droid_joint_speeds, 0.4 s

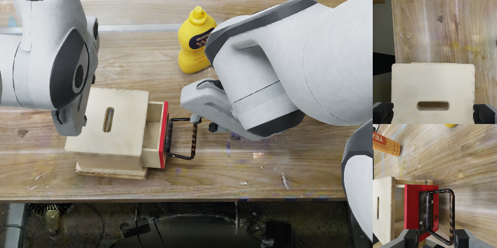R joints 26 8 -5 -147 84 144 -4, 407 -42 134, 7 64 -76, -8 -76 -64, 35. L joints 10 -6 -19 -149 -3 143 -46, 428 184 202, 0 0 -100, 100 -10 0, 78. Camera 9 6 892, 46 -1 -89, -2 -100 0

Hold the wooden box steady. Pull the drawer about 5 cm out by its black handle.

[0.00, 0.01, 0.00, 0.00, 0.01, 0.00, -0.01, 0.53, -0.01, 0.01, 0.01, 0.00, 0.01, 0.01, -0.01, 0.00]
